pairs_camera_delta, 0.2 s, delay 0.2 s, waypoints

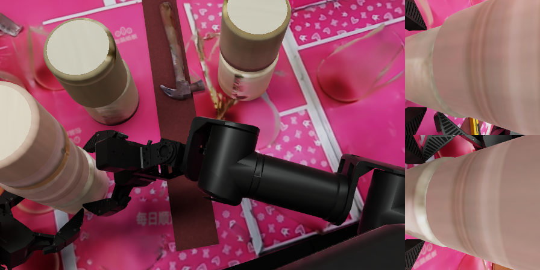R -247 91 813, -82 26 51, -10 -95 31, 108. L -283 119 824, 44 -49 75, 85 51 -17, 108. Camera 870, 0 -31 -95

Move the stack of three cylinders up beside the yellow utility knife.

R: position x=-8 y=+5 z=-30 rotation rx=-0.4 ry=-2.0 rz=-1.0 grip=-15 | L: position x=+11 y=-13 z=-24 rotation rx=+1.8 ry=+0.9 rz=-0.4 grip=-15
